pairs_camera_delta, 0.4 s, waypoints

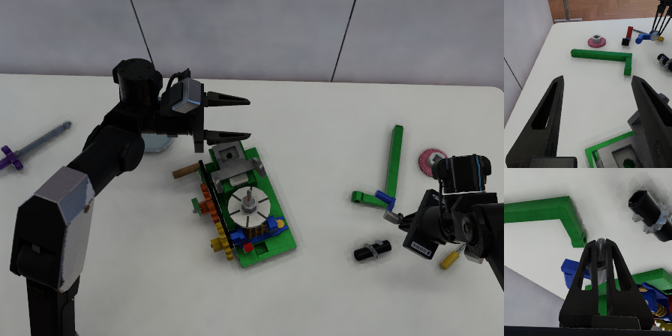R 277 101 828, -21 11 97, -46 87 -20, 10. L -17 -84 786, 99 0 11, 3 95 -31, 58. Camera 894, 0 -38 -93

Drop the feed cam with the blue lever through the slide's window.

R: position x=-66 y=-70 z=-13 rotation rx=+8.1 ry=-14.0 rz=-3.9 grip=-10 | L: position x=+39 y=+5 z=-13 rotation rx=+2.2 ry=+7.5 rz=+0.1 grip=+26
